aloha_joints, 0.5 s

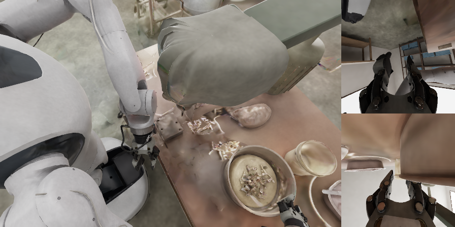R joints -62 -41 104 -58 137 39 -54, 506 -594 84, 70 17 -70, -14 99 9, 35. L joints 160 98 -149 -98 -164 18 9, 164 -206 116, -34 -55 -76, 77 -63 11, 35. Camera 175 -337 771, 25 35 -90, 82 -58 0
[2.792, 1.711, -2.593, -1.713, -2.854, 0.317, 0.152, 0.29, -1.079, -0.715, 1.813, -1.004, 2.396, 0.686, -0.935, 0.29]

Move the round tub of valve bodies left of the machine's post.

[2.793, 1.711, -2.593, -1.713, -2.854, 0.317, 0.152, 0.28, -1.073, -0.723, 1.767, -0.947, 2.367, 0.698, -0.862, 0.00]
